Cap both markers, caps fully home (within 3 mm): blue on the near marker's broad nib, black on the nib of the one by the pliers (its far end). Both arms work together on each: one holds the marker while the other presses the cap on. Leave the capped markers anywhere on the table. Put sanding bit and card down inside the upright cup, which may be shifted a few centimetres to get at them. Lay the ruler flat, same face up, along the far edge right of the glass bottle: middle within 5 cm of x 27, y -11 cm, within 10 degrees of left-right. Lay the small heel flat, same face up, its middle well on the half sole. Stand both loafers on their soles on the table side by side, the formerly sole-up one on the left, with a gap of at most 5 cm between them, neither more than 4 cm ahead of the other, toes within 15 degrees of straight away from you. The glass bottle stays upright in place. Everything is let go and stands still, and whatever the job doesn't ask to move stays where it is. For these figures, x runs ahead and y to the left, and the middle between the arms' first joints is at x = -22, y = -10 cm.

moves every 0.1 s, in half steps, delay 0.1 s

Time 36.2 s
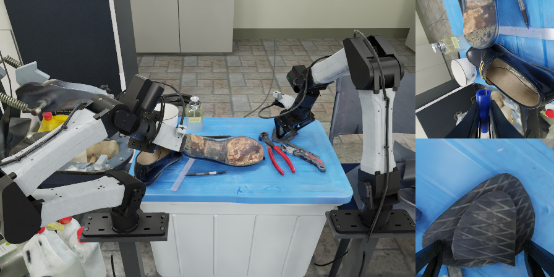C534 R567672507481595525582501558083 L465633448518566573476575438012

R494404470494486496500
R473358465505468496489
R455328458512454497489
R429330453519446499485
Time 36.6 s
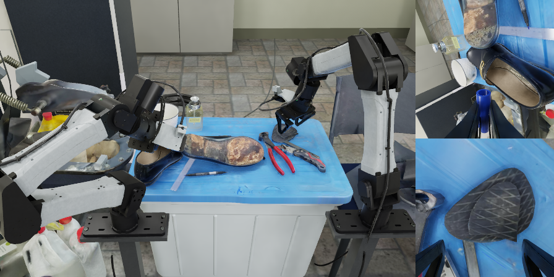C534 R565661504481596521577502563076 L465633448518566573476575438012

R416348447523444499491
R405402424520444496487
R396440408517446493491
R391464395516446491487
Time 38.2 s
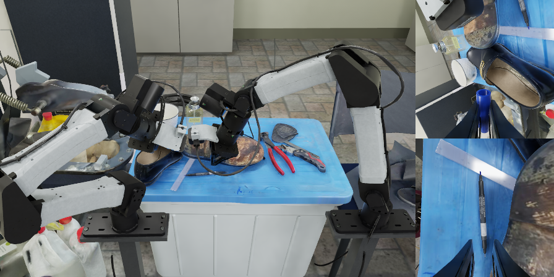C534 R501661453466593515490481598022 L465633448518566573476575438012

R488502509507494501500
R496496510507496501500
R499496509506496500500
R499496509506498500500
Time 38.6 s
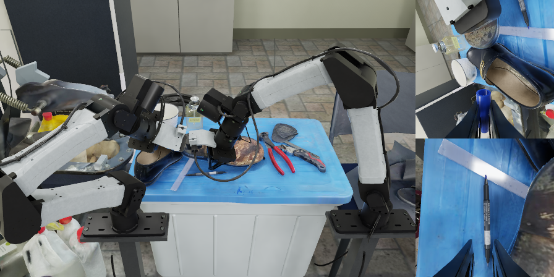C534 R500663452465592515488480597022 L465633448518566573476575438012

R499496509506498500500
R501498508
R500498506
R501498504
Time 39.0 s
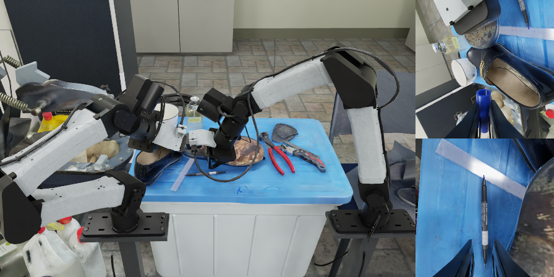C534 R500662453465592516487478597022 L465633448518566573476575438012

hold
hold
hold
R492514501502502495500
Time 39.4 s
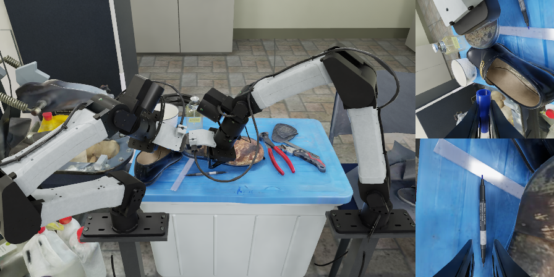C534 R500662453465592517487477596022 L465633448518566573476575438012

R481528501505506491500
R471540499504504490500
R464540495503504492500
R467526498
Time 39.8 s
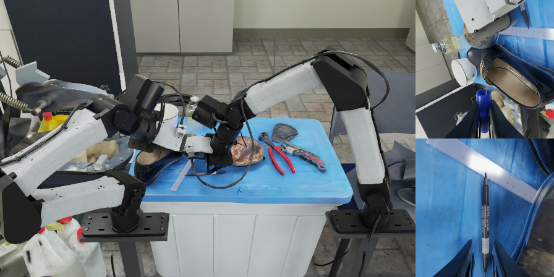C534 R498668453470594519485476596022 L465633448518566573476575438012

R469518504
R477510507
R482508509
R488510507
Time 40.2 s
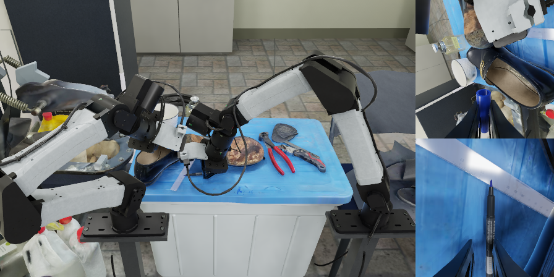C534 R496672454472594520485475596022 L465633448518566573476575438012

R494512507498502501500
R496508506
R497508503
R497508499
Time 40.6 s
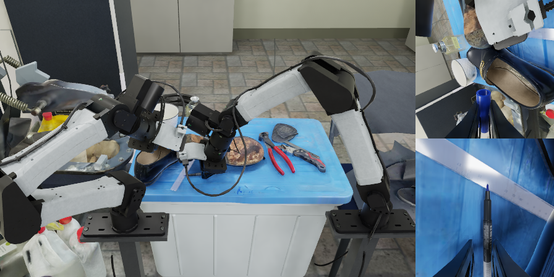C534 R495672454471593521486474596022 L465633448518566573476575438012

R497508499
R497508499
R497508499
R497508499
R497508499
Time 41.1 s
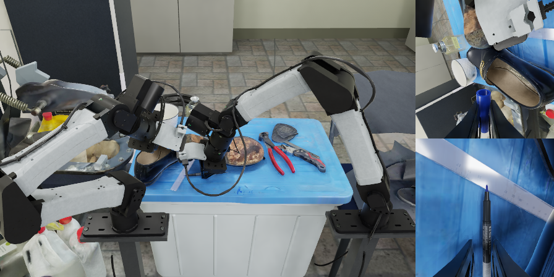C534 R495672454470593521486474596022 L465633448518566573476575438012

R499508498497502499478
R503508497497502499478
R504504499497502499492
R504504499497502499492
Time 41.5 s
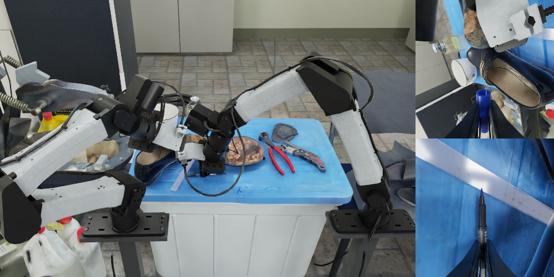C534 R494673454470593521486474596008 L465633448518566573476575438012

R504504499497502499492
R504504499
R504504499
R506504498
R504504499
R514484488495500493492
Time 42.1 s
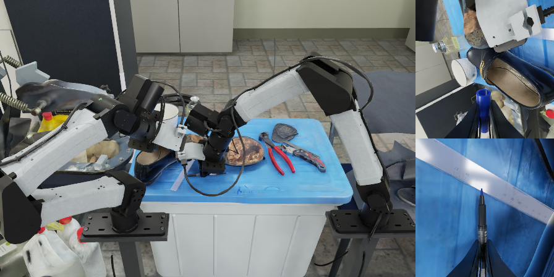C534 R494673454470593521487474596008 L465633448518566573476575438012

R525464477494502490492
R523440439470504499492
R515418408446508511492
R521398390428510520492
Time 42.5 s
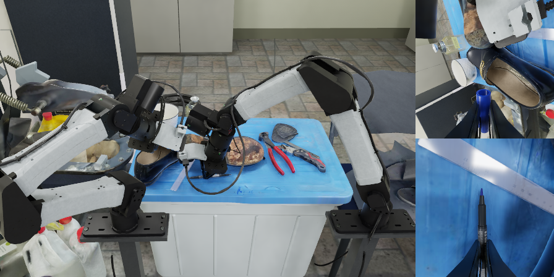C534 R497673450475596512489484598008 L465633448518566573476575438012

R521382386421510527492
R545382419419514530492 L533502519512490491490
R575394455418518526492 L566502540521482483490
R580412511430518519492 L609538540516488487490
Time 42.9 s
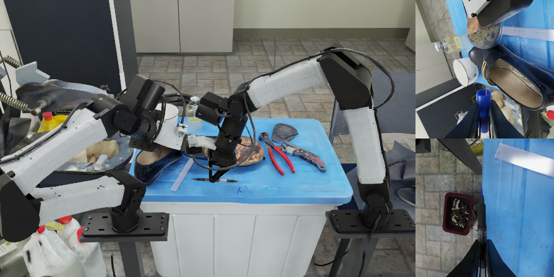C534 R503662437466591478497523597008 L468632449520564574478577440012

R569424543443516519492 L622570535506488493490
R542436550464508519492 L595566522503490497490
R517446547482502520492 L569546511503492497490
R502460521493494516492 L539520506504492494490
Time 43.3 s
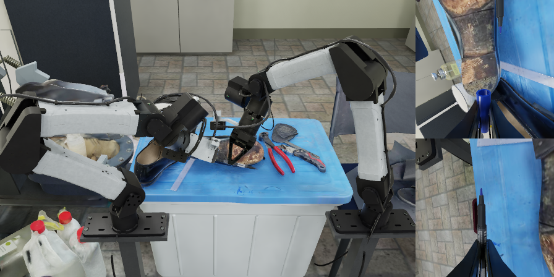C534 R514655448455580460512550586008 L486644452519566573473575439012

R495468498499488513492 L522508502505494496490
R494470490503488512492 L508506499504496499490
R493470494504490511492
R494472496506492510492 L496504501
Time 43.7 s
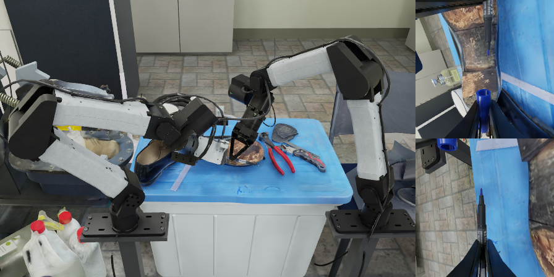C534 R515654449454577457511554584008 L490645452520565574476576440012

R492472497506492510492 L496504500
R493474499507494508492 L496506500
R495476498507494508492 L496506500
R497482497505496507492 L496508500
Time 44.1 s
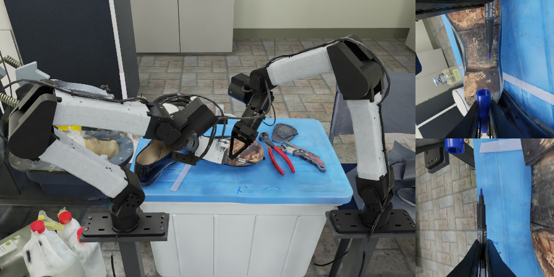C534 R514653449453577456508553584008 L490645452519564574477577440012

R499484496 L496508500
R499490498 L497506499
R499496498 L497506499
L497504499
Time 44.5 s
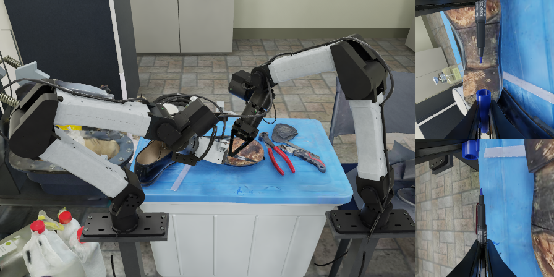C534 R514650449452576457505552586008 L490645453518564575477577440012

hold
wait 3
L502500506500500504490
L507500512501502508490
L515500511500502506490
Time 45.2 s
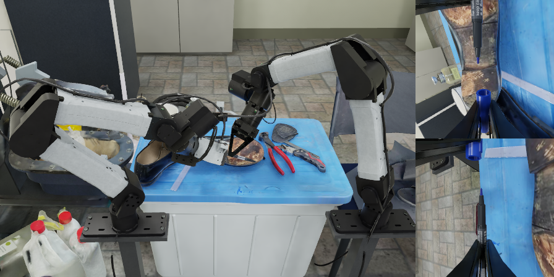C534 R514650449452576457505551586008 L490646452517564574475576440012

L525494507
L530488505
L532482504505500496490
L530480505504500494490
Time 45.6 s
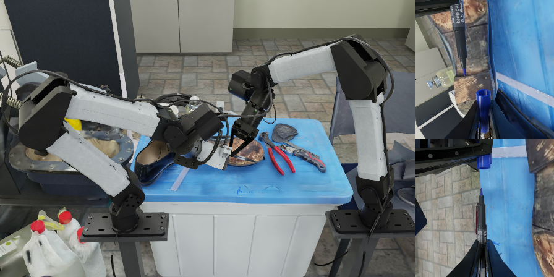C534 R514650449452576457505551586008 L491649453515566573471574439012

L524478506503498492490
L516478507503498492490
L513480506503498492490
L513480506504498494490
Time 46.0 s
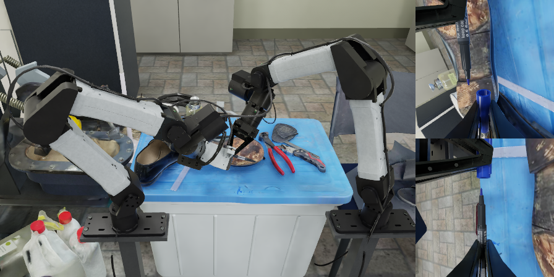C534 R514650449452576457505551586008 L493649453515566574471574439012

L513482506504498494490
L513482506
L509484505
L506490504
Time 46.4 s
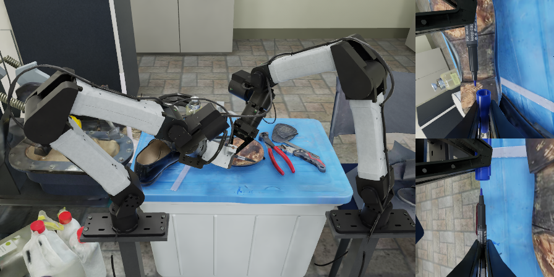C534 R514650449452576457505551586008 L494647453516565575473575440012

L503496501
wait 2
L504500500
L510502498499500498490
L510502498
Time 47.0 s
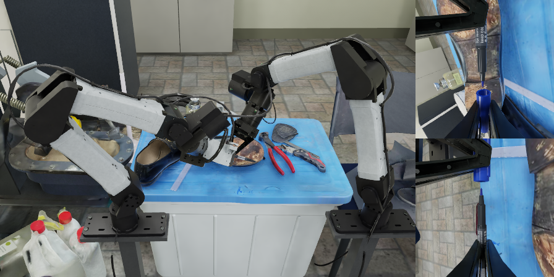C534 R514650449452576457505552586008 L495646453516564575474576441012

L510502498
L508502499
L508502499
L508502499
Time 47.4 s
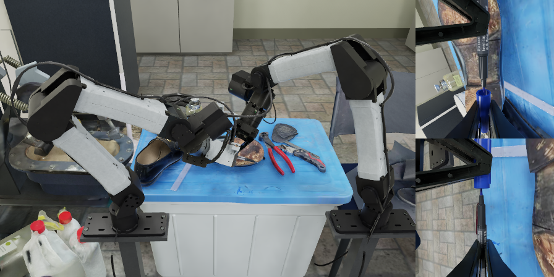C534 R514650449452576457505552585008 L496647453516564575474576441012

L510502498
L512502497
L514504497
L518504497
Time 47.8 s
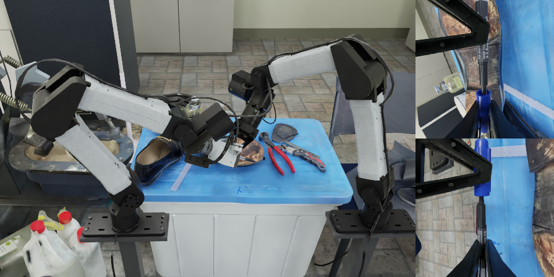C534 R514650449452576457505552585008 L498647453516564575474576441012

L520504496
L522506496
L524506495
L526506496
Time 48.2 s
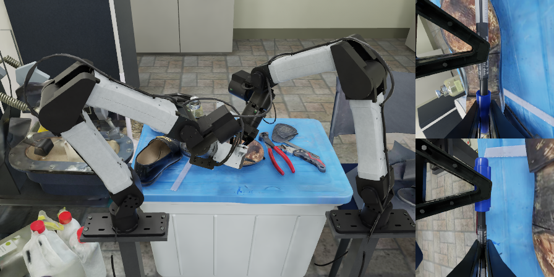C534 R514650449452576457505552585008 L501648452516564575474576441012

L528506495
L530506494
L536506494
R497496499 L536506494
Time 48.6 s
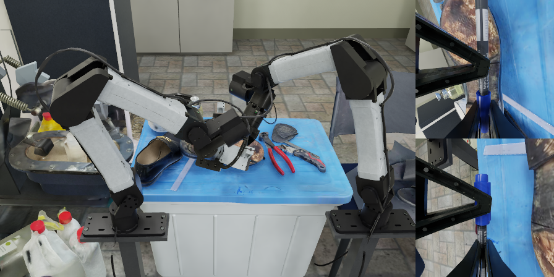C534 R515651449453577457505551586008 L505649452515564575475576440012

R493494499 L536504494
R488492498 L529502493499506496490
R486492497 L527500491497508497490
R486490497 L515496494496510495490
